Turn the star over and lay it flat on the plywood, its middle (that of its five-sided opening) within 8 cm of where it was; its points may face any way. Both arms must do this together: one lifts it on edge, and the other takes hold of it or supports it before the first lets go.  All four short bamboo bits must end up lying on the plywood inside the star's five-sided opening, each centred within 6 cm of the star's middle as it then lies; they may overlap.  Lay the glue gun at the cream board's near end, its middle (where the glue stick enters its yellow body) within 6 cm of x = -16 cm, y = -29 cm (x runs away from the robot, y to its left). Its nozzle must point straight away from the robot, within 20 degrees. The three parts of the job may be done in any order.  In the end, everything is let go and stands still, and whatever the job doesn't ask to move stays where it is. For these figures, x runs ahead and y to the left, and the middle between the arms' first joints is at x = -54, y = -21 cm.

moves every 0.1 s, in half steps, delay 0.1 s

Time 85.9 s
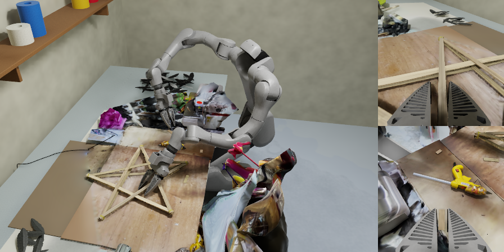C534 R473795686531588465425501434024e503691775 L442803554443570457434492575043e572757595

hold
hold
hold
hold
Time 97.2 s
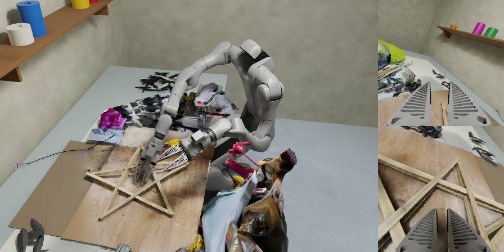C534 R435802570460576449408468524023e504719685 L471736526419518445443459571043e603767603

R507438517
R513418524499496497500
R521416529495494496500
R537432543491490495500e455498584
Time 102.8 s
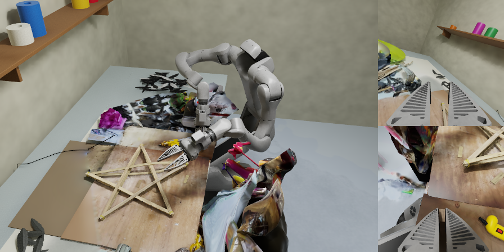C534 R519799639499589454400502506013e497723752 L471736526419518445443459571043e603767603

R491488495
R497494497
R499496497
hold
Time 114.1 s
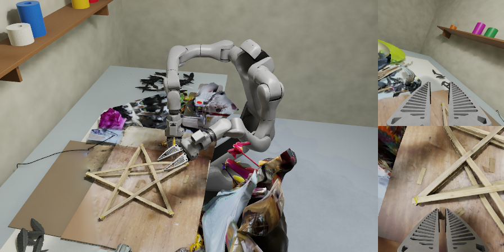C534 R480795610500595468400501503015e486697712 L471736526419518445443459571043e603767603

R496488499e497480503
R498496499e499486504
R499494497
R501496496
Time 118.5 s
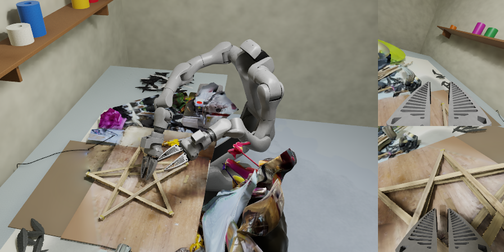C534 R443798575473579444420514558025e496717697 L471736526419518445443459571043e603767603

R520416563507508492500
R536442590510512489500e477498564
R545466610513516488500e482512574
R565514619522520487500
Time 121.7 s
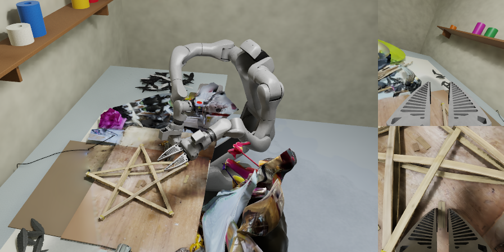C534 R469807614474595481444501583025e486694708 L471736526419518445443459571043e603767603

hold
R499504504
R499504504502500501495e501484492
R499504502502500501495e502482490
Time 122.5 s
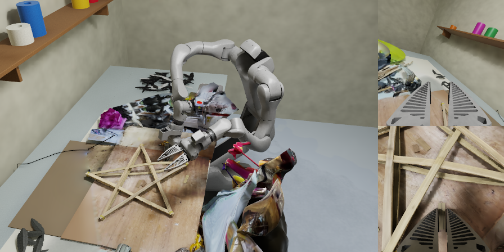C534 R468807614474595482444500583016e487690706 L471736526419518445443459571043e603767603

R502500501500500500495
R502500501500500500495
R500488500e501480496
R500476500e501474498
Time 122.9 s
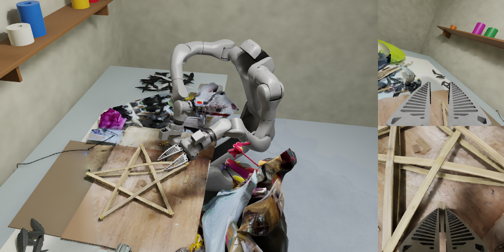C534 R469806614474595482444500583011e487688706 L471736526419518445443459571043e603767603

R497450497
R500434500
R497440501
R496456501
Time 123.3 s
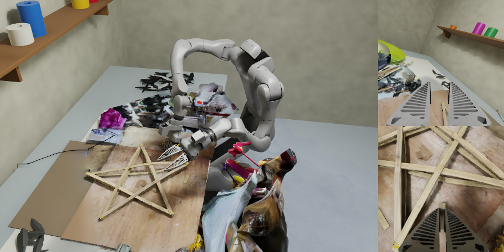C534 R469798614474595481444501583011e487683706 L471736526419518445443459571043e603767603

R497478501
R500490500
R501496503
R502496501
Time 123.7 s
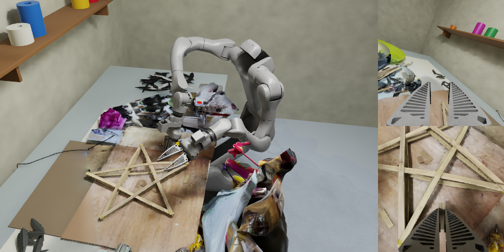C534 R468794614474595481444500583011e487681707 L471736526419518445443459571043e603767603

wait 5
R492496493499498502500
R483492483497496503500
R459480460490490509500
R443472441484486514500
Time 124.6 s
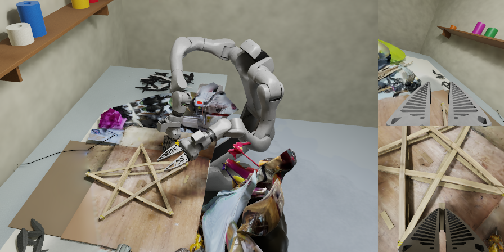C534 R466792612473594480442501582011e487681707 L471736526419518445443459571043e603767603

R425468426483482517500
R413468417480480520500
R409474416480480520500
R411482417482480521500e504546484
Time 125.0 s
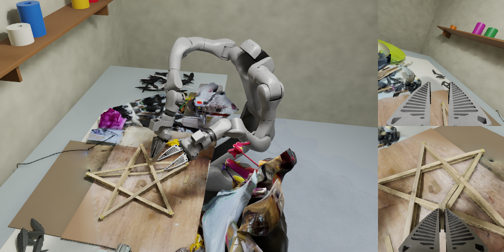C534 R450784595465586463432504573011e487682705 L471736526419518445443459571043e603767603

R419500424484482520500e506560479
R435520434486484516500
R456548452490488511500
R469566463493494508500
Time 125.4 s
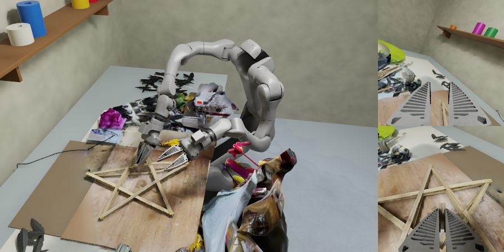C534 R432783579458574448423501563011e489692701 L471736526419518445443459571043e603767603

R485580476
R495584483
R500570487
R500552487e525556479
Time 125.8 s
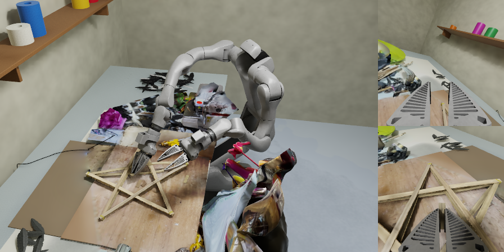C534 R429795576457573447422501563011e492701696 L471736526419518445443459571043e603767603

R500532489e518540485
R505528498
R507516498502498501514
R506512502502498501514
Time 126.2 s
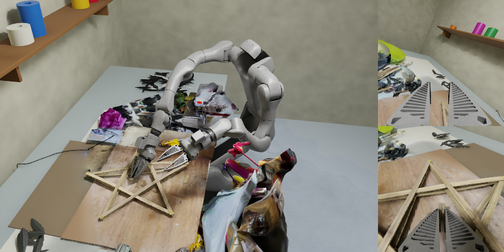C534 R428799574457573446422501563013e495707693 L471736526419518445443459571043e603767603

R506510502502498501509
R503510503
R503510503
R504508501
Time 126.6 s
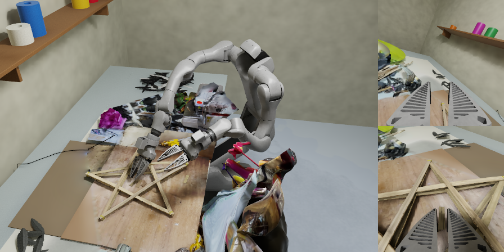C534 R428800574457573447422500563023e495708693 L471736526419518445443459571043e603767603

R504504499
hold
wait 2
R503492503
R507482509
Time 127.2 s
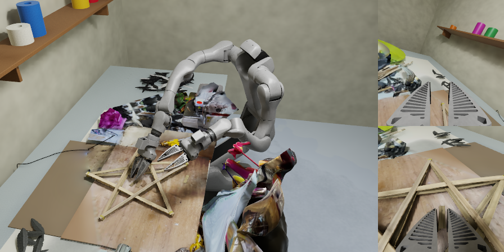C534 R429801574458573447422500562023e495707694 L471736526419518445443459571043e603767603

R505446515
R508416513
R529412508501496498500
R549422505505492498500
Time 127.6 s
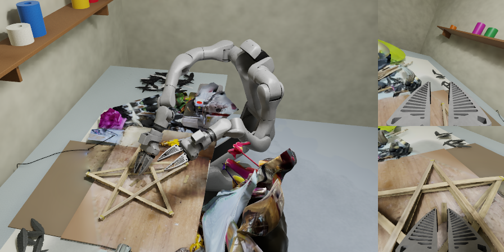C534 R434793577459574447421500561023e491701698 L471736526419518445443459571043e603767603

R586456504510486495500e489468517
R612484502513480494500e495488509
R629514508515478493500
R636524507515478493500
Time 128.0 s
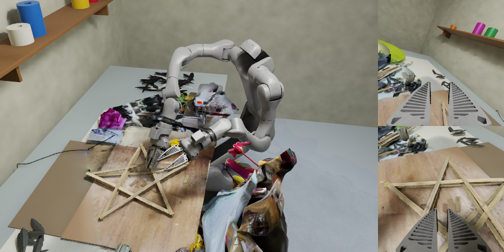C534 R453787578468580449414499552023e489694700 L471736526419518445443459571043e603767603

R642520501513476492500
R641516498512476491500e509510482
R628512500511478493500e509518480
R616522504511480493500
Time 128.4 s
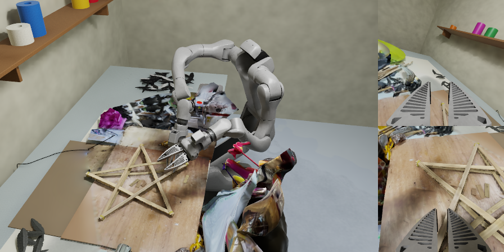C534 R480792579480586453407499537023e490694698 L471736526419518445443459571043e603767603

R583516500506486494500
R556506499504490495500
R527500497
R514496497
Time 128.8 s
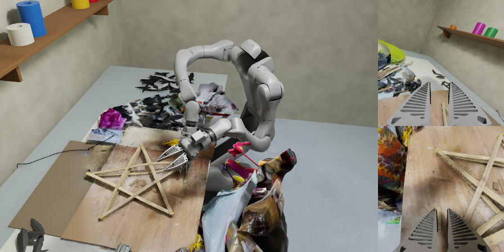C534 R495796579487589456404500527023e492696695 L471736526419518445443459571043e603767603

R506494496
R503494497
R503494497
R503494497
R501496498
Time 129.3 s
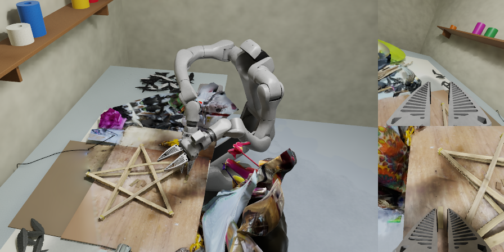C534 R495795579488589455404500527023e492696694 L471736526419518445443459571043e603767603

hold
hold
R502518501
R503538503499498502500
R503548503
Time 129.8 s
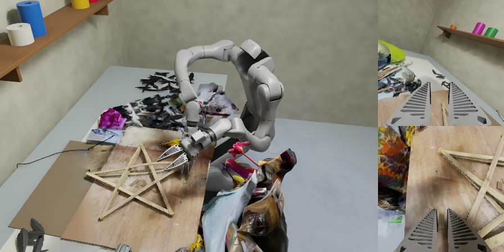C534 R495798579488588455404500527023e492697694 L471736526419518445443459571043e603767603

R506546502
R502534501
R500526500
R500518500
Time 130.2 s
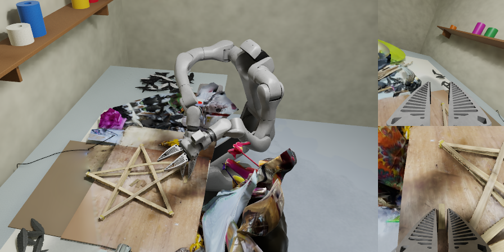C534 R496804580488589455404500527023e493700694 L471736526419518445443459571043e603767603

R500514500
R498510499
R498508499
R498508499
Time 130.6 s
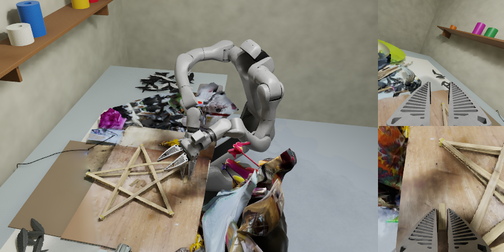C534 R496805579488589455404501527023e493701694 L471736526419518445443459571043e603767603

R498508499
R497508501
R500506500
R500506500
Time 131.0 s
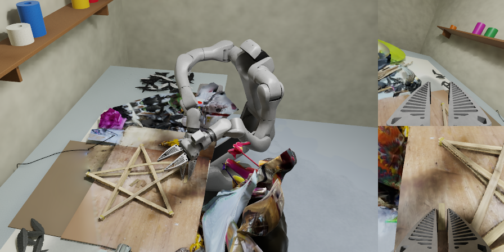C534 R496806579488588455404500527023e493702694 L471736526419518445443459571043e603767603

R500506500
R499504502
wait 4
R500502500500500500495
R500502500500500500495
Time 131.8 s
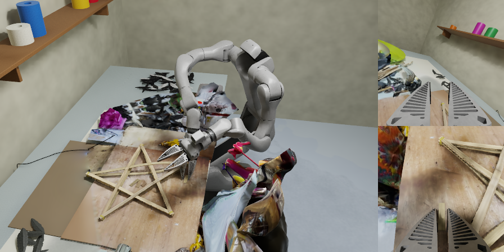C534 R496807579488588455404500527022e493702694 L471736526419518445443459571043e603767603

R500502500500500500493
R497500501500500500493
R497500501500500500493
R497498501500500500495
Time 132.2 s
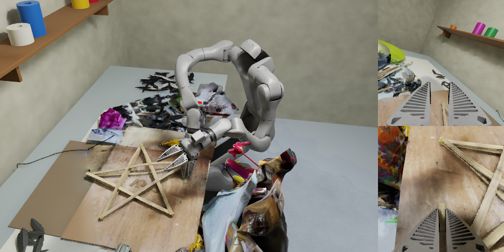C534 R496807579488588455404501526012e493702694 L471736526419518445443459571043e603767603

R497498501500500500495
hold
R500486500
R500474500
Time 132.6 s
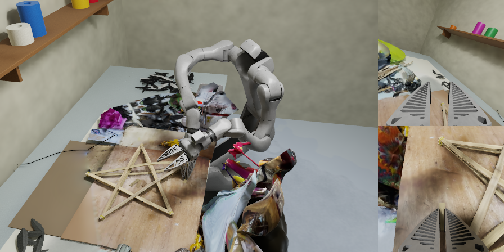C534 R496807580488588455404501526010e493701694 L471736526419518445443459571043e603767603

R500448500
R499428497
R495438496
R494454498
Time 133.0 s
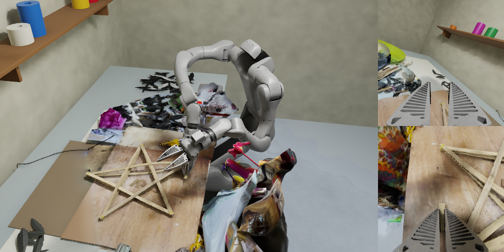C534 R496798580488588455404501526010e492698695 L471736526419518445443459571043e603767603

R497474501
R498484499e500502500
R499492497e501506498
R500498500
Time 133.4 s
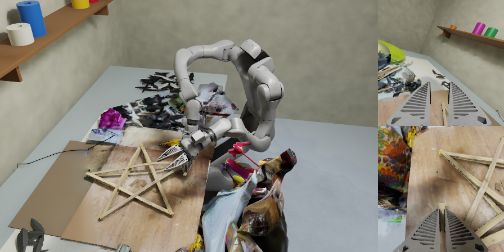C534 R496794580488588455404501526010e491695695 L471736526419518445443459571043e603767603

hold
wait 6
R488498498500504500500
R476496496497506501500
R447490487494512504500
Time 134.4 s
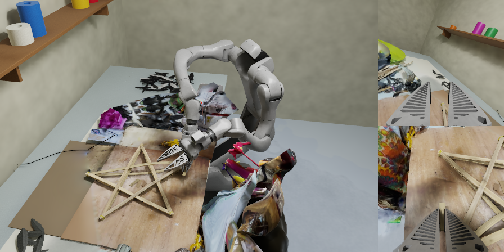C534 R494793579487588455404500528010e491696696 L471736526419518445443459571043e603767603

R420486481492518505500
R392480476487524506500
R375478474485526507500e500532511
R369478474484528509500e502538507
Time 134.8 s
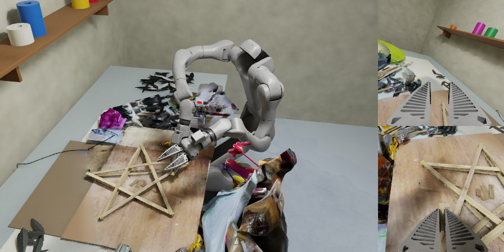C534 R474788574476583450409498541010e491698697 L471736526419518445443459571043e603767603

R371488479485528507500
R381490476483526507500
R388492474483524505500
R417520476488518504500
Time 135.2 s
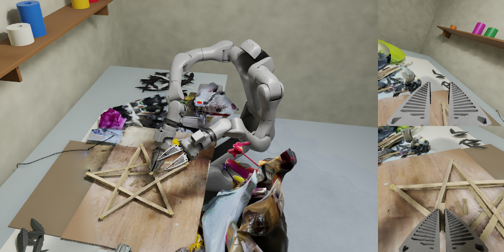C534 R451786572463577448417499556010e492704697 L471736526419518445443459571043e603767603

R437540479490512503500e527554478
R470564483496504501500e532560477
R490578488
R500564487
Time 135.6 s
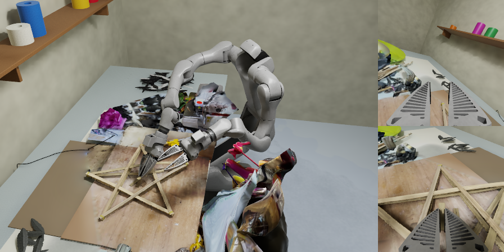C534 R439794568458573447422500562010e497712692 L471736526419518445443459571043e603767603

R498546487
R498524487
R500516489
R500506494497500501516
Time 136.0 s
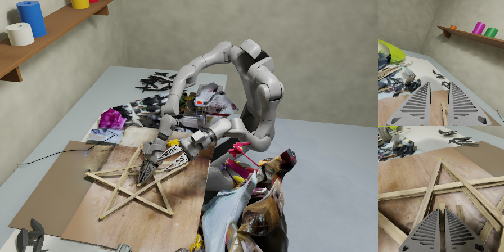C534 R438801566458574447422500562010e502717688 L471736526419518445443459571043e603767603

R503504497500500500516
R502502501500500500511
hold
hold
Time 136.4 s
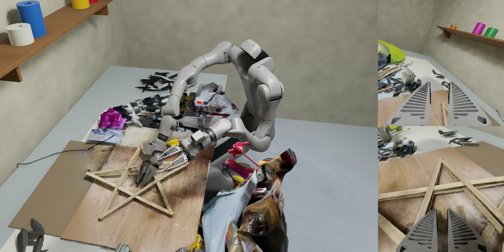C534 R439802566458573446421501562023e502717687 L471736526419518445443459571043e603767603

hold
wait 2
R503494503
R505488508
R507460511
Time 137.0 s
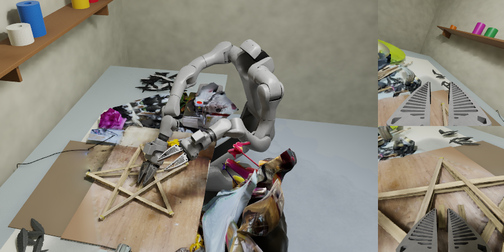C534 R440802567458574447421500562023e500716689 L471736526419518445443459571043e603767603

R507432511
R513412522497500501540
R519406535500500500540
R528410551500500500540e460474569
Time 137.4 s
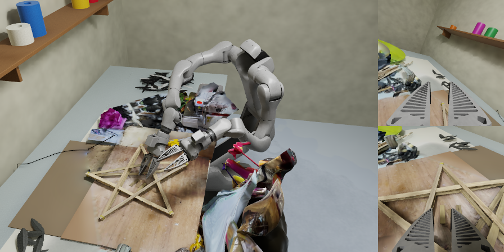C534 R444788571458574447422501562059e494711698 L471736526419518445443459571043e603767603

R536416564499500502531e465484579
R544444573500500500520
R546458572501500498507
R529462549
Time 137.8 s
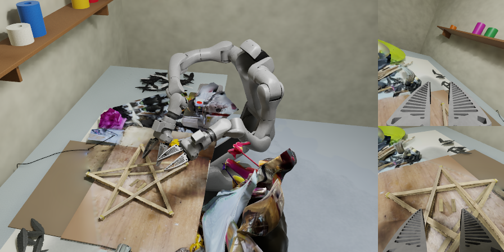C534 R451777582458574447422500562088e488708709 L471736526419518445443459571043e603767603

R517470530
R506482513
R499488502e495482507
R497490497e495484502
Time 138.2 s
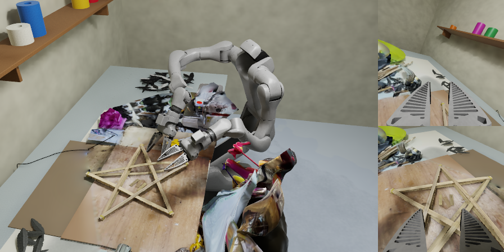C534 R454773588458574447422501563088e486706716 L471736526419518445443459571043e603767603

R499490496
R502492494
R504494495
R504494495
R501496496
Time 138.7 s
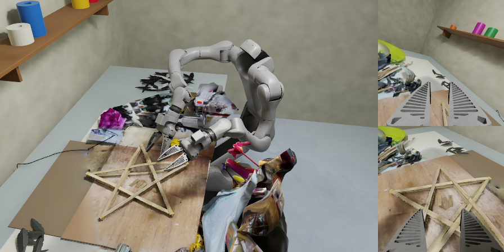C534 R454773588458574447422500563088e486705716 L471736526419518445443459571043e603767603

R501496498
hold
hold
hold
